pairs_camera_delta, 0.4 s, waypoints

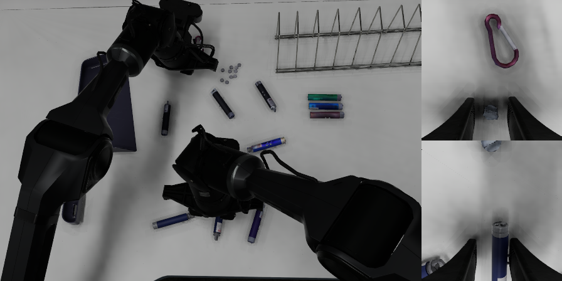R 11 122 881, 9 42 90, 98 10 -15, 27. L -53 -154 1011, 18 12 98, 93 29 -21, 28. Camera 863, -8 -41 -91

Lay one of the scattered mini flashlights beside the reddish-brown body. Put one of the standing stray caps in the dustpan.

R: position x=+4 y=+3 z=+5 rotation rx=+0.1 ry=+0.4 rz=-0.2 grip=-27 | L: position x=+5 y=+2 z=+8 rotation rx=+0.0 ry=+0.7 rz=-0.4 grip=-28
